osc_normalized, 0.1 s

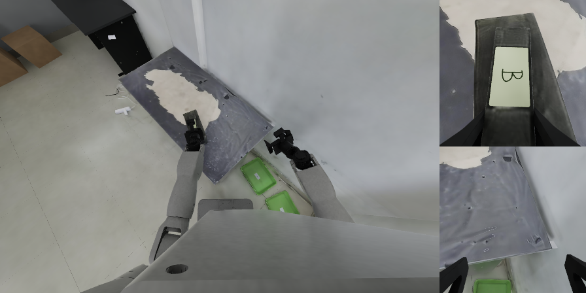R 486 -234 947, 79 29 -54, 49 -83 28, 89. L 578 213 851, 78 17 -61, 21 -98 1, 41. Base. Camera 160 60 1636, 37 -1 -93, -1 -100 1

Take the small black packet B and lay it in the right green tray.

[-0.017, 0.033, 0.002, -0.042, -0.013, 0.047, -0.98, 0.003, 0.005, 0.014, 0.004, 0.005, 0.000, 1.00, 0.000, 0.000, 0.000]
